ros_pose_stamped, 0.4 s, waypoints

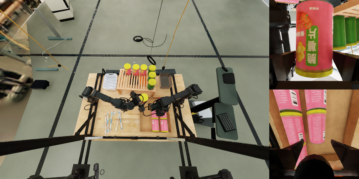R -98 -209 105, -3 4 -100, 7 100 4, 79. L -34 -74 260, 53 -81 -25, 85 52 11, 69. Camera -287 -8 1014, 40 2 -91, 1 -100 -1
right_pose: {position: {x: -0.0977, y: -0.2091, z: 0.1049}, orientation: {x: -0.035, y: -0.999, z: -0.021, w: 0.018}}
right_gripper: {position: 0.0789}
left_pose: {position: {x: -0.0344, y: -0.0736, z: 0.2598}, orientation: {x: 0.414, y: 0.675, z: -0.260, w: 0.553}}
left_gripper: {position: 0.0690}

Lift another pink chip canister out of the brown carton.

right_pose: {position: {x: -0.1036, y: -0.2056, z: 0.1020}, orientation: {x: -0.016, y: -1.000, z: -0.004, w: 0.006}}
right_gripper: {position: 0.0798}
left_pose: {position: {x: -0.0306, y: -0.0661, z: 0.2639}, orientation: {x: 0.380, y: 0.710, z: -0.250, w: 0.538}}
left_gripper: {position: 0.0585}
